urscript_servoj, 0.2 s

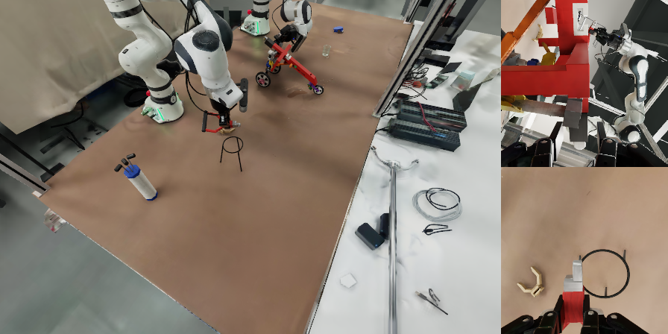R joints 1 -9 -17 -136 7 123 -48, 451 -613 217, -3 16 -99, 48 -86 -15, 23. L joints -4 27 -27 -135 -103 101 47, 337 35 221, -18 -98 11, 45 2 89, 41. Camera 855 -1124 852, -29 49 -82, 87 49 -2
servoj([0.0125, -0.1550, -0.2991, -2.3664, 0.1301, 2.1513, -0.8409]) # right
rq_move(188) # right
servoj([-0.0616, 0.4712, -0.4704, -2.3624, -1.8014, 1.7590, 0.8167]) # left
rq_move(137) # left

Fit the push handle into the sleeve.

servoj([0.0496, -0.2436, -0.2138, -2.3919, 0.0934, 2.0616, -0.6391]) # right
rq_move(254) # right
rq_move(140) # left
